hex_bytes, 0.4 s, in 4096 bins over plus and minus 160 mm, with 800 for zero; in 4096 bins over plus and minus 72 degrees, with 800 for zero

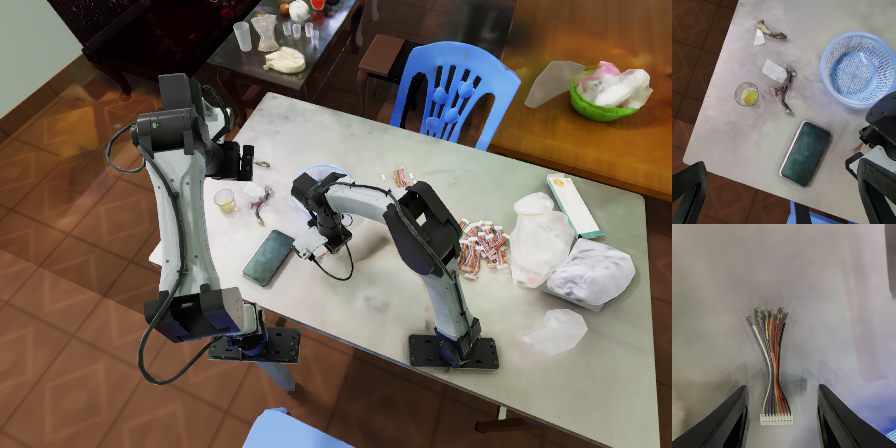R -14 860 447, -1 100 1, -66 -1 75, 46. L -222 566 466, 0 88 48, 100 2 -4, 98. Camera 884, 0 86 51, 100 0 0

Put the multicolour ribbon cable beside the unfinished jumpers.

7FF7FD8258007FF80285A800800800800800800000
